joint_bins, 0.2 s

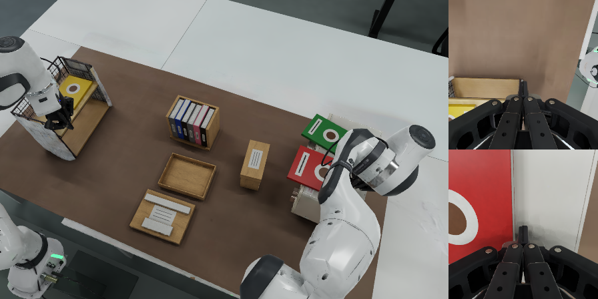R joints -24 3 3 -105 9 105 -18, 547 -555 219, 1 18 -98, -6 -98 -18, 0. L joints -30 -35 13 -128 6 94 69, 369 355 308, 0 0 -100, -100 -8 0, 0. Camera 5 -341 1189, 46 19 -87, 38 -93 0

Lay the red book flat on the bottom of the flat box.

128 125 129 130 122 124 130 0 128 128 128 128 128 128 128 1
